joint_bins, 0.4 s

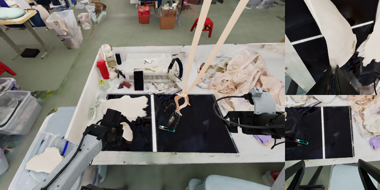R joints -39 89 111 -87 -18 -37, 278 -351 321, 50 -1 -87, 2 -100 2, 98. L joints -12 77 50 -45 0 -95, 275 134 90, 30 -6 -95, 94 -11 31, 9. Camera 82 -24 716, 60 6 -80, 7 -100 -3

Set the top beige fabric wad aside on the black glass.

128 128 128 128 128 128 255 126 121 99 149 127 126 0
